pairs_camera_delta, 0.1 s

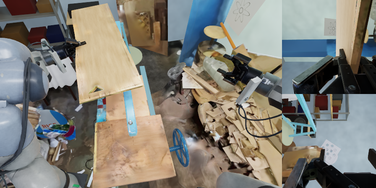R 371 -144 754, -69 -54 48, -2 -65 -76, 80. L -321 -280 922, 87 -41 27, 4 60 80, 15. Camera 940, 0 -63 -77

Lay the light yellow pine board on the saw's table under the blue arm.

R: position x=+0 y=+0 z=+0 rotation rx=-0.1 ry=+0.0 rz=-0.1 grip=-1 | L: position x=-38 y=-2 z=-4 rotation rx=-1.0 ry=+3.6 rz=+2.4 grip=-15
